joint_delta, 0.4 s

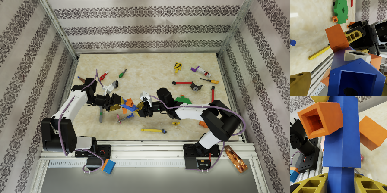R joints 45 90 37 28 -43 7, 193 51 154, -3 95 -30, 91 -10 -40, 26. L joints -1 77 52 -61 64 0, 206 145 193, -3 -90 -44, -9 -43 90, 73. Camera -173 -11 966, 49 2 -87, 0 -100 -2

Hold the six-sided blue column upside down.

R500500500500500500474 L485483491600498461499
